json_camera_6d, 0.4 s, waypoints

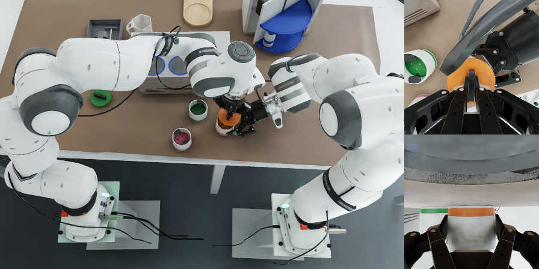R 87 -36 1169, -88 38 27, 28 89 -36, 70. L 100 -77 1086, 1 38 92, 93 33 -14, 10. Camera 1094, 1 -37 -93
{"right": {"position": [0.087, -0.036, 1.169], "rotation": [0.382, 0.240, 0.893, 0.278, 0.891, -0.358], "gripper": 0.070}, "left": {"position": [0.100, -0.077, 1.086], "rotation": [0.363, -0.863, 0.352, 0.932, 0.333, -0.144], "gripper": 0.010}}

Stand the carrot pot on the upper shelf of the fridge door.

{"right": {"position": [0.088, -0.038, 1.172], "rotation": [0.388, 0.238, 0.890, 0.273, 0.893, -0.358], "gripper": 0.030}, "left": {"position": [0.093, -0.075, 1.083], "rotation": [0.362, -0.865, 0.347, 0.932, 0.339, -0.127], "gripper": 0.000}}
